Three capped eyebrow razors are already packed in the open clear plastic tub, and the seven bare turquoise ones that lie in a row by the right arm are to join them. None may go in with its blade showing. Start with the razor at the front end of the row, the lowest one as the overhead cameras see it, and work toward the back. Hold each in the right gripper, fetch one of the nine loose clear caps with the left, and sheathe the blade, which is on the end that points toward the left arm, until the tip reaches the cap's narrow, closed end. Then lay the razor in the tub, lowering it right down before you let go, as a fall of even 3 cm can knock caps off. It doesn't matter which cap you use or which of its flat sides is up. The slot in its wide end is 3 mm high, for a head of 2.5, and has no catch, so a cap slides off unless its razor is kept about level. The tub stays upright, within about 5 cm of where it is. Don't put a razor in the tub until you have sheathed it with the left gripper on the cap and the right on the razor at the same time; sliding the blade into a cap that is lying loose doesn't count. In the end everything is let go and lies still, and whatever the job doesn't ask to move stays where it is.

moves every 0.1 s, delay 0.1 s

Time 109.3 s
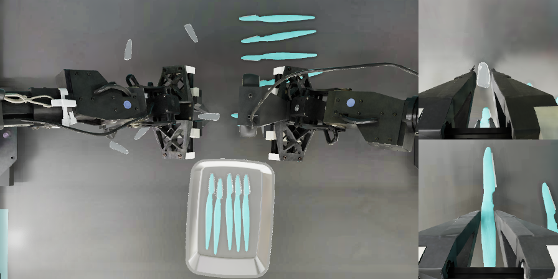C589 R520704263458591503510502600009 L498710264538592500501499600012

R494505500
R494505500
R493506501
R495506500
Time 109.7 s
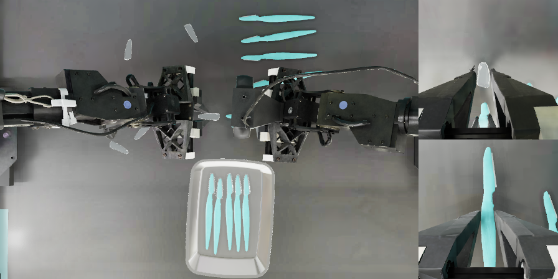C589 R517705263458591503510501600009 L498710264538592500501499600012

R498506500
R500505501
R500504501
R500504501
R500505501
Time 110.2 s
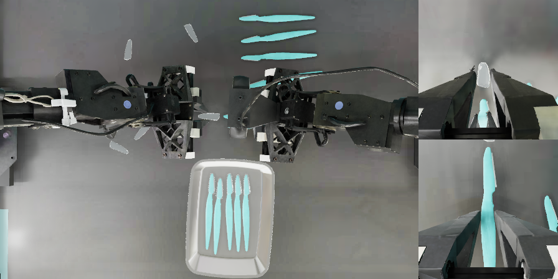C589 R517705263458591503510501600009 L498710264538592500501499600012

R500504501
hold
hold
hold
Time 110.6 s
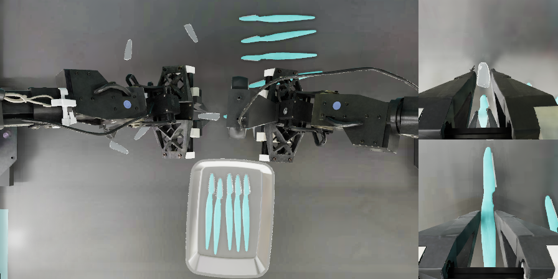C589 R517706263459591503509501600009 L498710264538592500501499600012

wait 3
R500501500
R499502500
R500503500
R499503500
R498503500
R497502500
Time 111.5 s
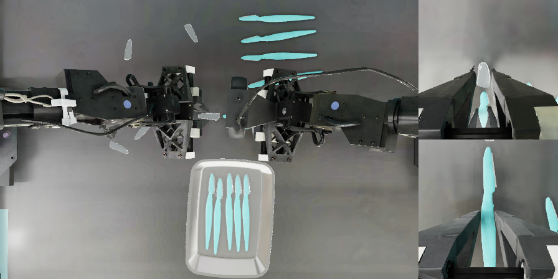C589 R516707263459591503509501600009 L498710264538592500501499600012

R495500500
R495499500
R496501500
R497501499
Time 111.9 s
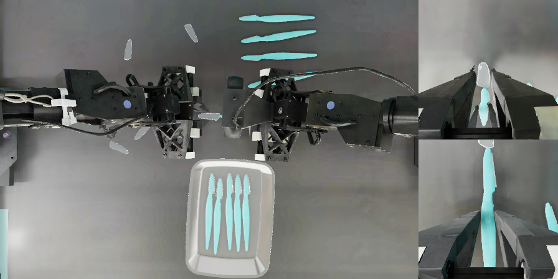C589 R515708263458591503509501600009 L498710264538592500501499600012

R498501499
R498499499
hold
hold
